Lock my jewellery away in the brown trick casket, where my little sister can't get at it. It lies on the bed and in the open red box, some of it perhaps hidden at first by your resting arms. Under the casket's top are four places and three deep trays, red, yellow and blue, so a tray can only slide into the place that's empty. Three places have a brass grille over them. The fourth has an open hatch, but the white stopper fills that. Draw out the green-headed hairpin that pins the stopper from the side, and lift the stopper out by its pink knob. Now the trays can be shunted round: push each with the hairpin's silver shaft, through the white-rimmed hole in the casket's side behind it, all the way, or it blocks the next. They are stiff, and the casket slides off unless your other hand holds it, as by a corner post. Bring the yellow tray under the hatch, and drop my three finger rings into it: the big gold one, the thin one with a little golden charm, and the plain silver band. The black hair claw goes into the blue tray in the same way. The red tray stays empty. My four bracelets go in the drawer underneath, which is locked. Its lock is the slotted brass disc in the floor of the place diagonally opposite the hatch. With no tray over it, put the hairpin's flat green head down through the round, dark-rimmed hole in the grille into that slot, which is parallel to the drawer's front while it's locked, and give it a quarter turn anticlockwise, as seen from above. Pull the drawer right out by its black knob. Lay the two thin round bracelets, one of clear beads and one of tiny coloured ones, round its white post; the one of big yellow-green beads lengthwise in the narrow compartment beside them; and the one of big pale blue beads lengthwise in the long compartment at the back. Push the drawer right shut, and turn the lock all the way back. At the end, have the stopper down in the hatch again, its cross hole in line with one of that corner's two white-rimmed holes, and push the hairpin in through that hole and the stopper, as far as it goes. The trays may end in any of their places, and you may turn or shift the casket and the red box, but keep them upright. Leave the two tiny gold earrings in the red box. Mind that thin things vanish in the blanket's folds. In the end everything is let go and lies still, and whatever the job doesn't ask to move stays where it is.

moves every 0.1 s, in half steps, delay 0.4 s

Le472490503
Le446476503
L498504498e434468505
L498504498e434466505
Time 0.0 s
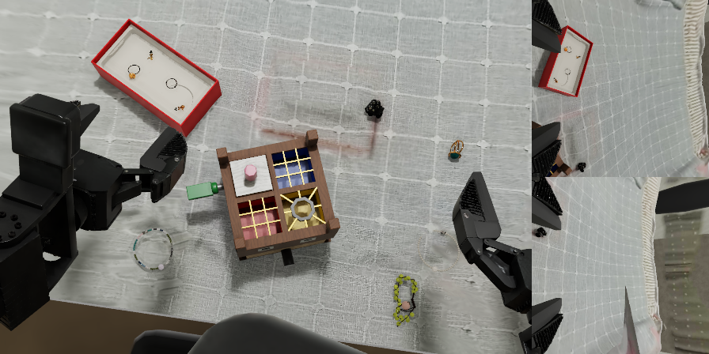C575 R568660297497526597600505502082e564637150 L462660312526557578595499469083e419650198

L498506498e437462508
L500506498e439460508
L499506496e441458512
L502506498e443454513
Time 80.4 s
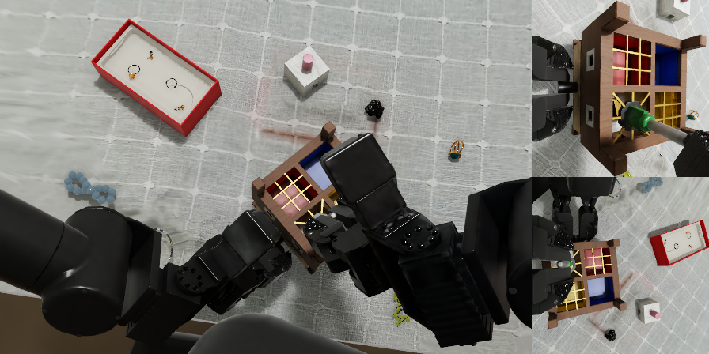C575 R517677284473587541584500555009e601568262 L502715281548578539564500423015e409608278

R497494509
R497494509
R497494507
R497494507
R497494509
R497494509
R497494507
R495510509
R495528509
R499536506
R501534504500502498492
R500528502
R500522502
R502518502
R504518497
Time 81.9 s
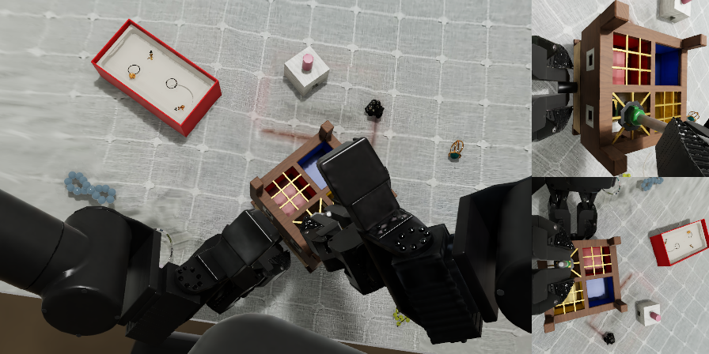C575 R516682285473587542584500555009e600571263 L501715281547579540564500423015e409608278

R506516497
R508514497 L506496499
R510514496 L506496499
R509514494 L506496499
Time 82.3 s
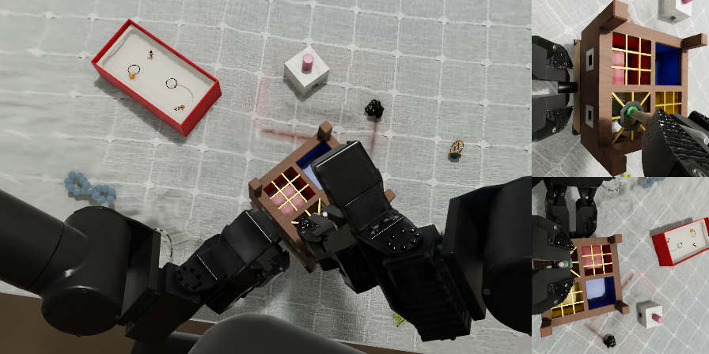C575 R515685286473587542584500555009e598574265 L501715281547579540564500423015e409608278

R509514494 L506496499
R511514494 L504496499
R511512494 L504496499
R511512494 L504496499
R511496494 L504496499
R511480494 L504496499
R507466495 L502498502
R498458500 L501500506
R498456502 L499500506
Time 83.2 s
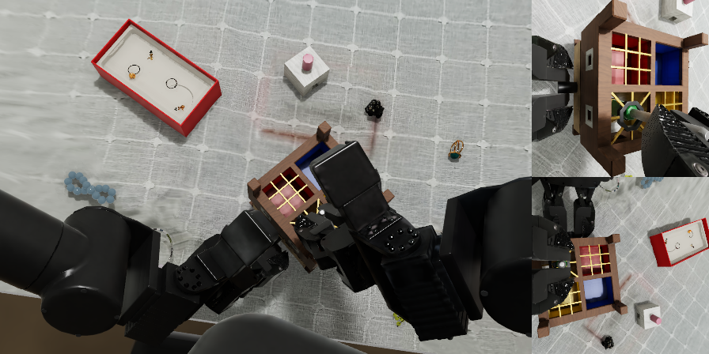C575 R515685286472586542584500554009e598574265 L501715281547579539564500423015e409608278

R500456502 L499500506
R500456502 L499500506
R498456500 L499500506
R498472500 L499500506
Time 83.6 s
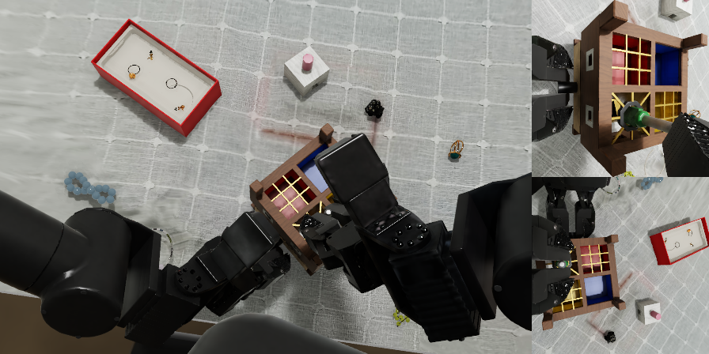C575 R516679285474587541584500554009e600569263 L501715280548579539564499423015e409608278

R498488500 L499500504
L499500504
L501500504
L501500504
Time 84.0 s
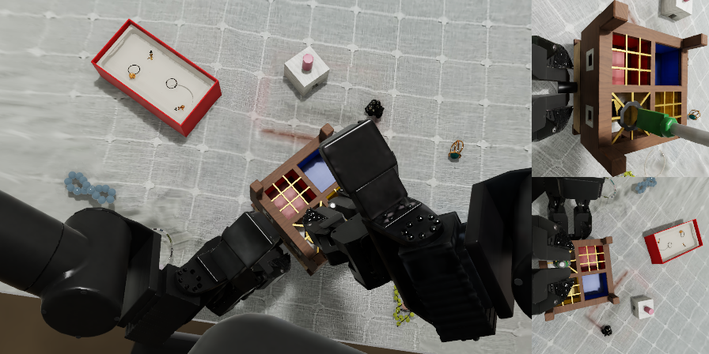C575 R516671286474587542584500554009e601563261 L501715280548579539564499423015e409608278

L499500504
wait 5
R498500498500486500492
R496500499500474500492
R501500504500470498492
R501502504500470498492
R501502506500470498492
R501502504500470498492
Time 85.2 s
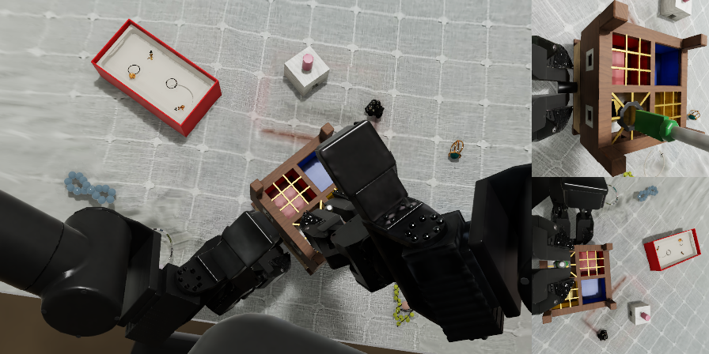C575 R515670284470587539580500560009e602561260 L501715281548579539564499423015e409608278

R496504513491484485492
R489508518481496471492
R472506529481498469492
R473508533483498470492
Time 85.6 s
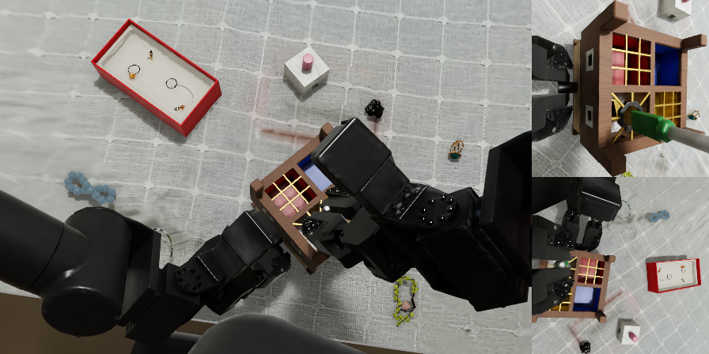C575 R514671284462587530564501577009e599556259 L501715281548579539564499423015e409608278

R484512525491500483492
R493510517e492526515
R499510506e518534511
R492508501
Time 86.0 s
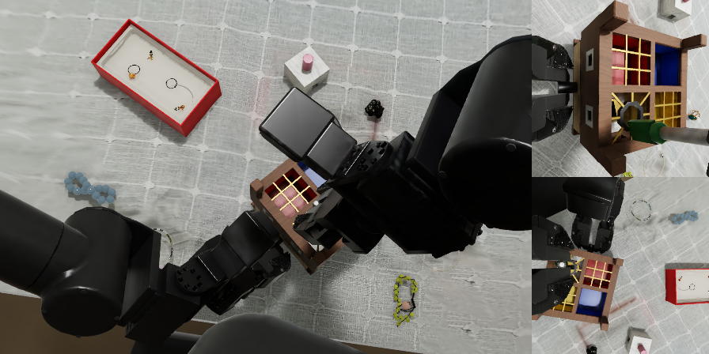C575 R512673285479597515561501580009e584551265 L501715281548579539564499423015e409608278

R489502506
R493502505
R506502497510500513492e561532492
R518504487518500525492e613546473
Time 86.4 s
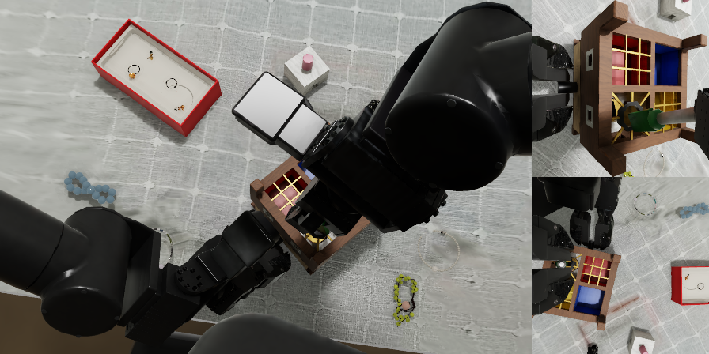C575 R510675288483598513561500579009e579553268 L501715281548579539564499423015e409608278

R522508474519500531492 L501500496
R521508468521500531492 L501502494
R514506475511502518492 L501502496
R505506483499502506492 L501500496
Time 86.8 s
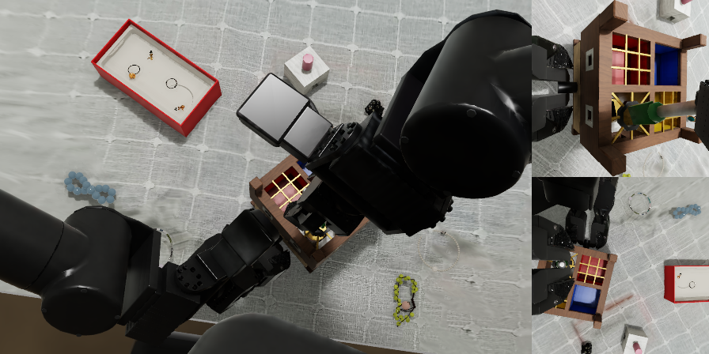C575 R511675289478596518560499580009e585556267 L501715282547579540564500423015e409608278

R499504494 L501500496
R499504496 L499502496
R500504498
R502504498
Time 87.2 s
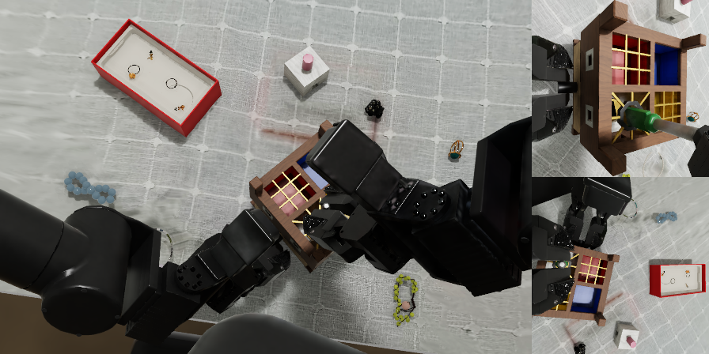C575 R514675286463588529561499579009e603564259 L501715282547579540564500423015e409608278

R502504498
R502504498
R502504498
R502504498
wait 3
R502512498
R502524498
R502530498
R502530498502500500492
R500524500
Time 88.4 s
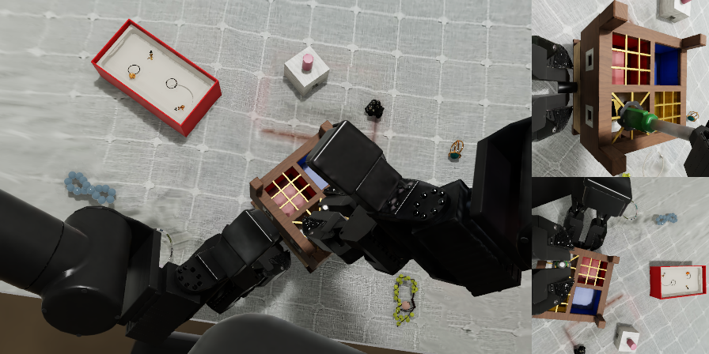C575 R514676285462588529561500580009e603565260 L501715281548579540564500423015e409608278

R500518498
R500510500
hold
hold
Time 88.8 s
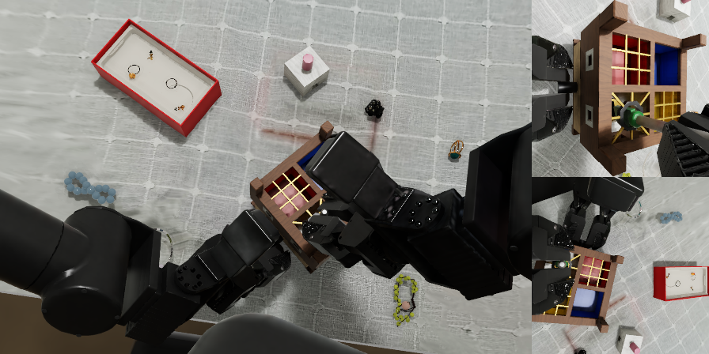C575 R514681285462588529560500580009e603568261 L501715281548579539564500423015e409608278

hold
hold
R501500504
R501500506
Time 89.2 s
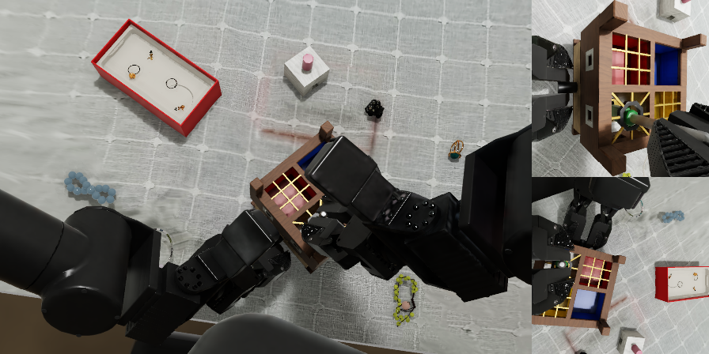C575 R514683285462588529560499580009e602570261 L501715281548579539564500423015e409608278

R501500504
hold
R498504502
R498508502
R498510502
R499508504
R498510502
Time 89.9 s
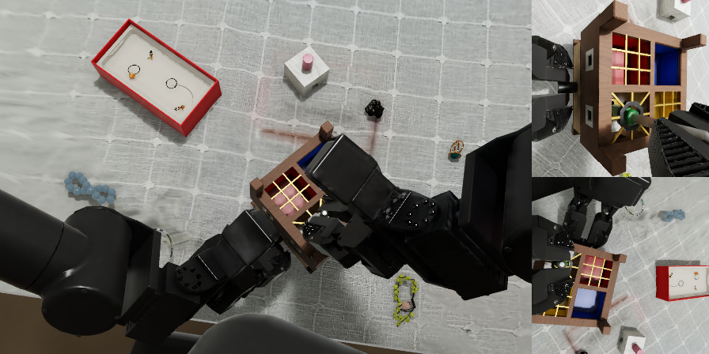C575 R515684285462588529560499580009e602570262 L501715281548579539564500423015e409608278

R500512500
R500508500
hold
hold
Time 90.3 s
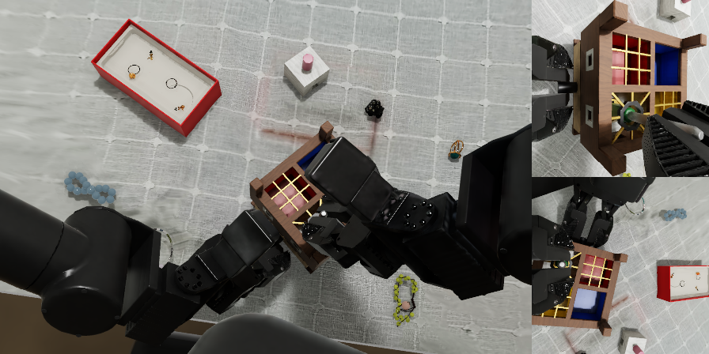C575 R515686285462588529560499580009e602571262 L501715281548579539564500423015e409608278

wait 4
R500500500500492500492
R500498500500482500492
R502498500498474500492
R500500500500472500492
R500500498500462500492
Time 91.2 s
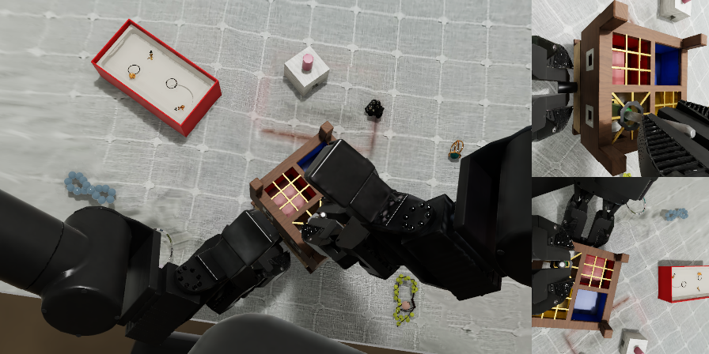C575 R514687285462588529560499580009e602572262 L501715281548579539564500423015e409608278

R500498498500452500492
R502498500500450498492 L502498502
R502498500500450498492
R502498500500450500492
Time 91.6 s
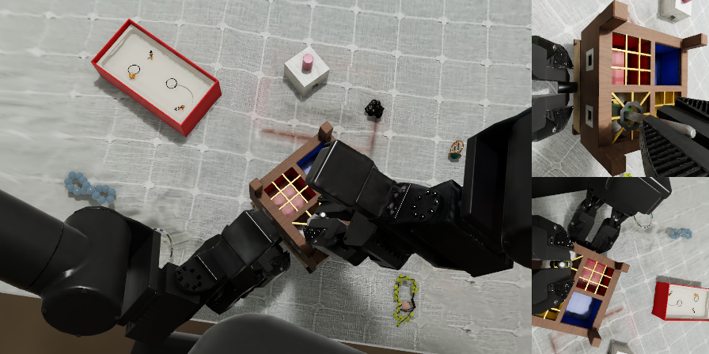C575 R514687285456588521542500591009e601569262 L501715281547579539564500423015e409608278

R502498500500450500492
R502498500500450500492
R502498500500452500492
R502500500500452500492
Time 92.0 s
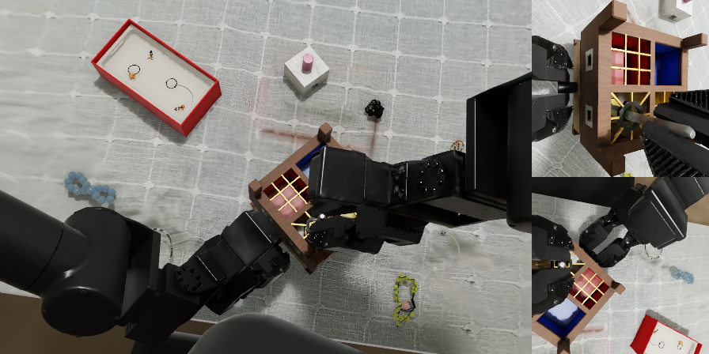C575 R514687284452588503506500600009e598566264 L501715281547579539564500423015e409608278

R502500502500450500493
R502500502500450500493
R502500502500450500493
R502500500500450500492
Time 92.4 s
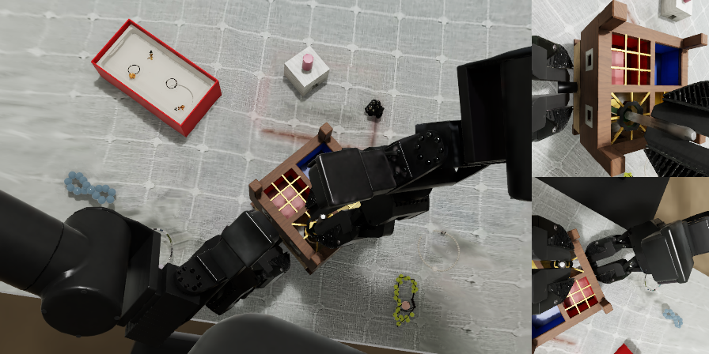C575 R514687283454588486469499595009e594565266 L501715281547579539564500423015e409608278

R502500500500450500493
R500500502500470500493
R498500502500492500492
hold
